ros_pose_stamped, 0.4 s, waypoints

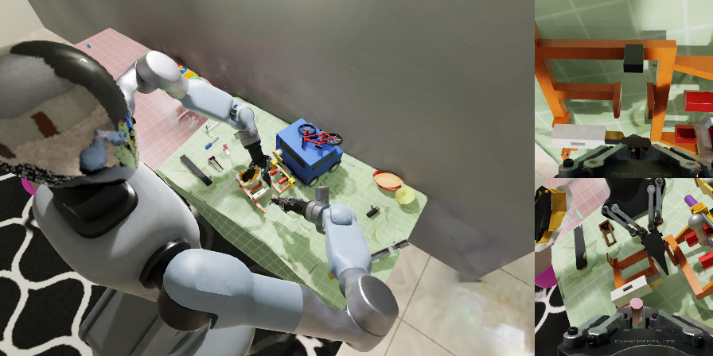R 430 -32 97, -4 84 -54, 82 -28 -49, 11. L 482 36 58, -18 -65 -74, 98 -21 -5, 0. Camera -15 -393 1122, 41 36 -84, 67 -75 0
right_pose: {position: {x: 0.4300, y: -0.0324, z: 0.0965}, orientation: {x: -0.773, y: -0.415, z: -0.209, w: 0.431}}
right_gripper: {position: 0.0114}
left_pose: {position: {x: 0.4823, y: 0.0361, z: 0.0579}, orientation: {x: 0.720, y: 0.592, z: -0.296, w: 0.210}}
left_gripper: {position: 0.0000}

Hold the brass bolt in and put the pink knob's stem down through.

right_pose: {position: {x: 0.4265, y: 0.0091, z: 0.1260}, orientation: {x: -0.744, y: -0.519, z: -0.254, w: 0.334}}
right_gripper: {position: 0.0000}
left_pose: {position: {x: 0.4825, y: 0.0359, z: 0.0581}, orientation: {x: 0.720, y: 0.592, z: -0.296, w: 0.210}}
